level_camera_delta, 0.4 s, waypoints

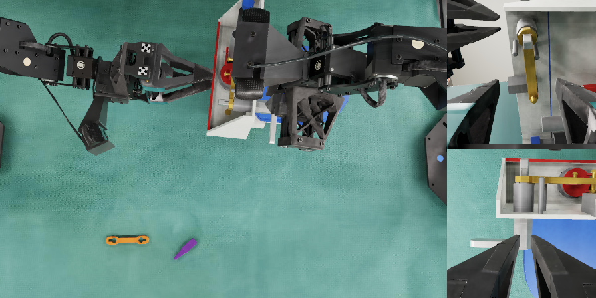R 92 575 184, -36 93 9, 10 -6 99, 6. L -2 613 222, 99 4 -10, -3 100 7, 48. Camera 801, 4 98 20, 100 -4 0

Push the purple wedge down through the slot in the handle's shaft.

R511489502500499525496 L482506440501501526502
